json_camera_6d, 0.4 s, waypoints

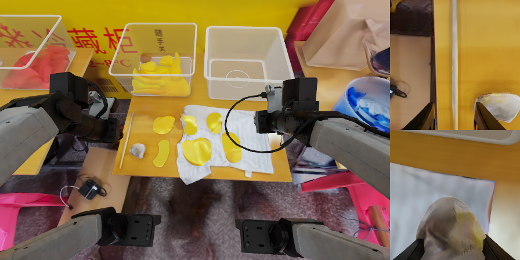R 230 -34 553, -3 -10 99, 100 -9 2, 44. L -256 15 520, 5 19 98, 100 1 -5, 32. Camera 547, -2 -44 -90
{"right": {"position": [0.230, -0.034, 0.553], "rotation": [-0.090, -0.990, -0.107, 0.996, -0.092, 0.020], "gripper": 0.044}, "left": {"position": [-0.256, 0.015, 0.520], "rotation": [0.019, -0.982, 0.190, 0.999, 0.010, -0.050], "gripper": 0.032}}

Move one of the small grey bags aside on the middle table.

{"right": {"position": [0.241, -0.033, 0.553], "rotation": [-0.084, -0.989, -0.118, 0.996, -0.087, 0.022], "gripper": 0.025}, "left": {"position": [-0.255, 0.022, 0.533], "rotation": [0.031, -0.979, 0.202, 0.999, 0.022, -0.046], "gripper": 0.032}}
